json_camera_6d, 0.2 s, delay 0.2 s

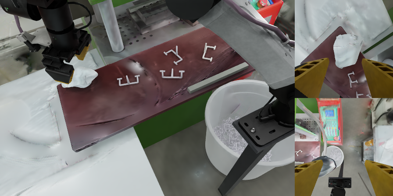R 557 -507 448, -12 17 98, 90 -40 18, 94. L -194 -82 552, -8 54 84, 25 -80 54, 73. Camera 520, -11 -58 -81
{"right": {"position": [0.557, -0.507, 0.448], "rotation": [-0.423, -0.900, 0.101, 0.898, -0.402, 0.177], "gripper": 0.094}, "left": {"position": [-0.194, -0.082, 0.552], "rotation": [-0.966, -0.250, 0.070, 0.247, -0.805, 0.540], "gripper": 0.073}}

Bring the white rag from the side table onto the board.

{"right": {"position": [0.557, -0.507, 0.448], "rotation": [-0.423, -0.900, 0.100, 0.898, -0.402, 0.177], "gripper": 0.094}, "left": {"position": [-0.195, -0.067, 0.584], "rotation": [-0.973, -0.222, 0.066, 0.221, -0.808, 0.547], "gripper": 0.073}}
